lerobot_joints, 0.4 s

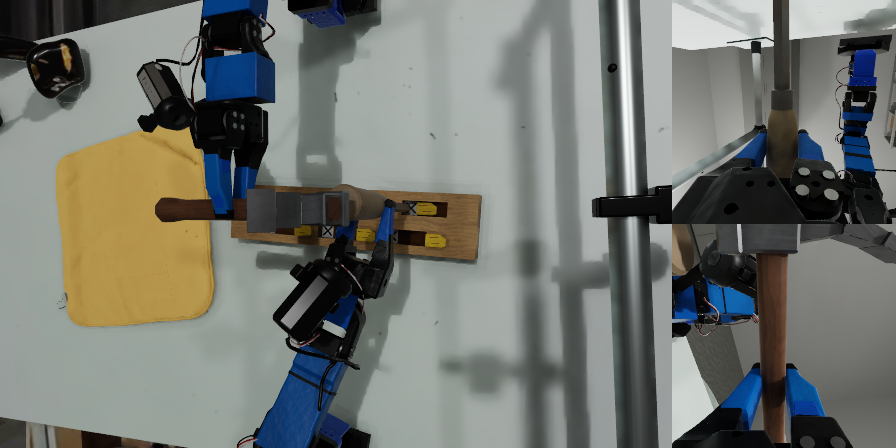R joints 2 -28 17 13 -5, -5 -28 308, -3 100 -3, 13 3 99, 17. L joints 10 9 13 -17 92, -99 -26 175, -30 -95 -8, 95 -30 1, 29. Camera -273 -21 699, 38 2 -93, -92 -3 -38
{"right_j1.pos": 2.5, "right_j2.pos": -27.7, "right_j3.pos": 16.7, "right_j4.pos": 12.6, "right_j5.pos": -4.7, "right_grip.pos": 15, "left_j1.pos": 10.2, "left_j2.pos": 8.8, "left_j3.pos": 13.2, "left_j4.pos": -17.2, "left_j5.pos": 92.2, "left_grip.pos": 25}

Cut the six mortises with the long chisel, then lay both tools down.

{"right_j1.pos": 2.1, "right_j2.pos": -29.8, "right_j3.pos": 31.4, "right_j4.pos": -4.2, "right_j5.pos": 5.6, "right_grip.pos": 0, "left_j1.pos": 10.2, "left_j2.pos": 8.8, "left_j3.pos": 13.3, "left_j4.pos": -17.3, "left_j5.pos": 92.2, "left_grip.pos": 0}
